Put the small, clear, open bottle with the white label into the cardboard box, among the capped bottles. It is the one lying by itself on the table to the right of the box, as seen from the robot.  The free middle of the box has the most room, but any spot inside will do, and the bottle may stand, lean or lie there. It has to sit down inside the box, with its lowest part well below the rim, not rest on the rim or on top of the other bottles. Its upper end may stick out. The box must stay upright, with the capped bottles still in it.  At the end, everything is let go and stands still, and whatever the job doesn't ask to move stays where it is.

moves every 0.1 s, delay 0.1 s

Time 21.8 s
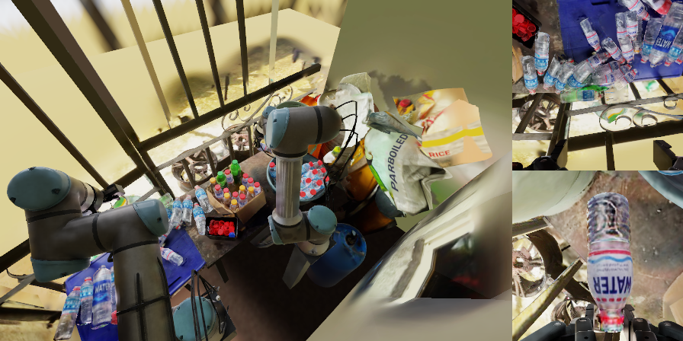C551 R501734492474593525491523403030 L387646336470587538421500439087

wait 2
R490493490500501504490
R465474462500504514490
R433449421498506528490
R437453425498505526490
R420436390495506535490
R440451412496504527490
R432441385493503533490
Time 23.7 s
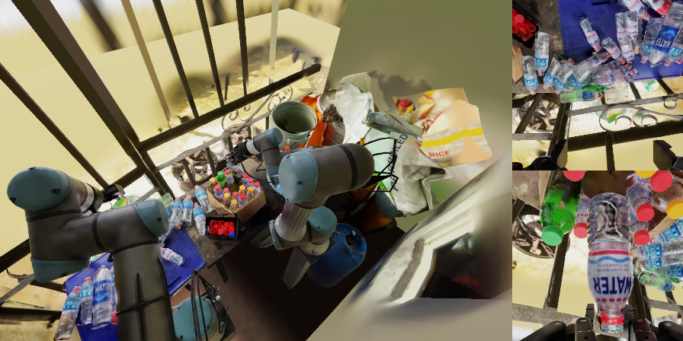C551 R466703435427566519475500403030 L387646336470587538421500439087

R499500498
R499500498
hold
R499501498
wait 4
R499507499
R499512499
R499518498
R499521498
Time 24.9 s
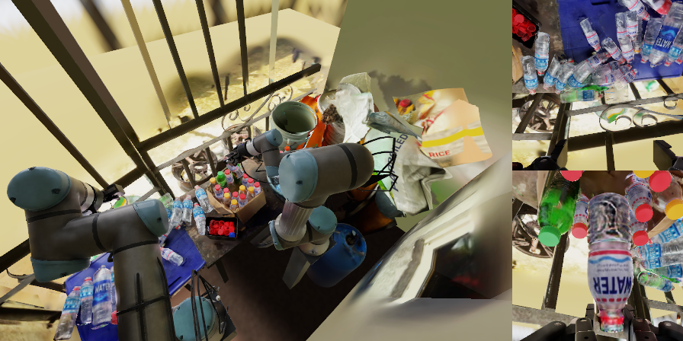C551 R465705434427566519475501403030 L387646336470587538421500439087

R499523498499499500490
R499520498
R500521499
R500521499
R500522499
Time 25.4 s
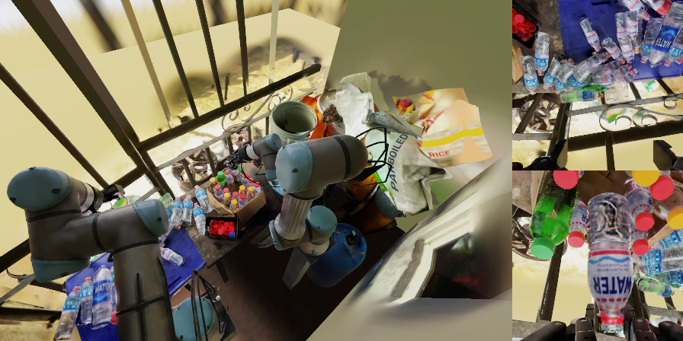C551 R465711434427566518476500403030 L387646336470587538421500439087

R500524500
R500524500
R500521500
R500521500
R500521500
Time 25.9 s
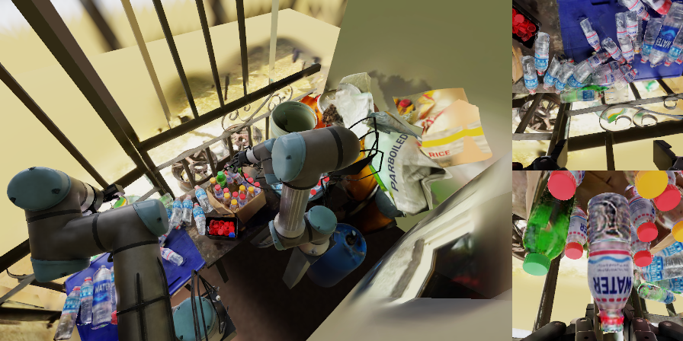C551 R465718434427566518476500403030 L387646336470587538421500439087

R500522500
R500524500
R500524500
R500521500
R500521500
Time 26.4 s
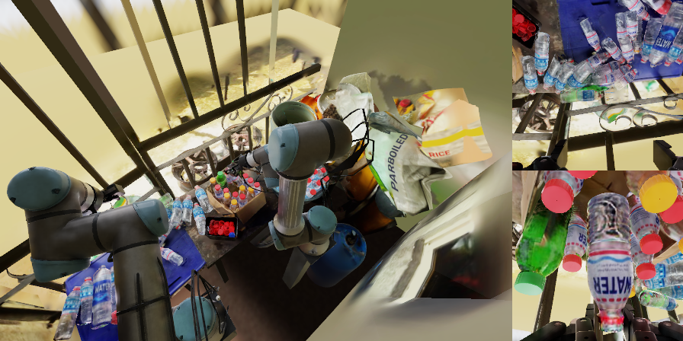C551 R465724434427566518476500403030 L387646336470587538421500439087

R500521500
R500523500
R500524500
R501525500
R501521500
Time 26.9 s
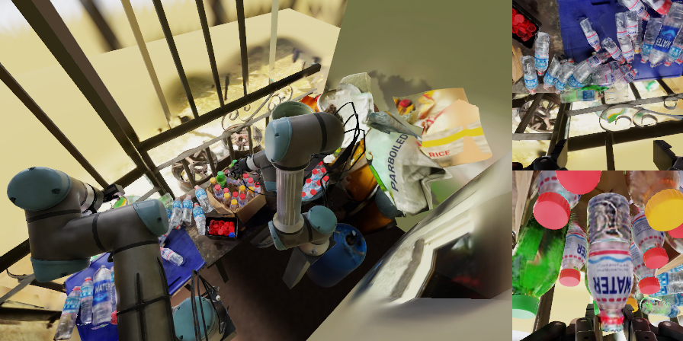C551 R465731433427566518476500403030 L387646336470587538421500439087

R501521500
R501520501
R500520501
R500519501
R500518501
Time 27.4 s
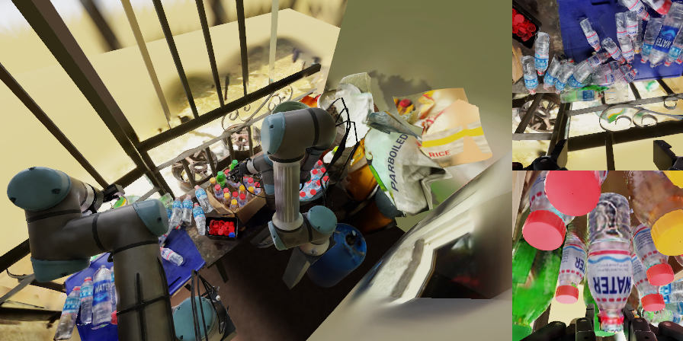C551 R465737433427566518476500403030 L387646336470587538421500439087

R500517501
R501516501
R501514501
R501512501
R501511501
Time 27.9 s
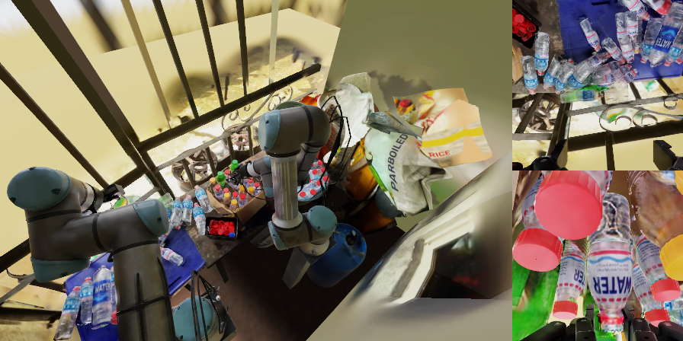C551 R465742433427566518476500403030 L387646336470587538421500439087

R500510501
R500509501
R500509501
R500508501
R500507501
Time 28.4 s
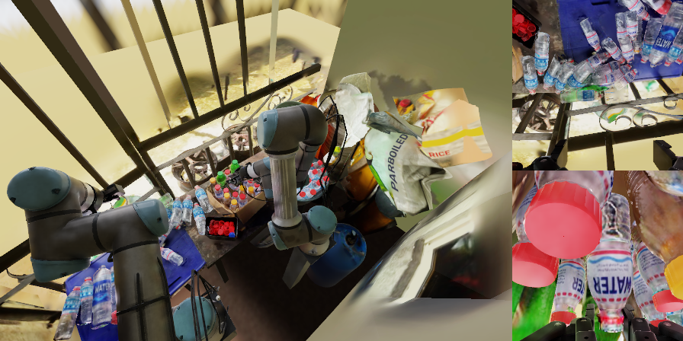C551 R465745433427566518476499403030 L387646336470587538421500439087

R500506501
R500506501
R500504501
R500504501
R500504502
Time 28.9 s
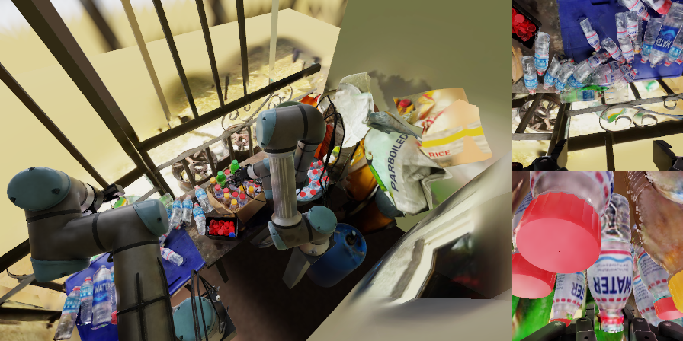C551 R465747433427566518476499403030 L387646336470587538421500439087

R500504502
R500504502
R501504501
R501504501
R501504501
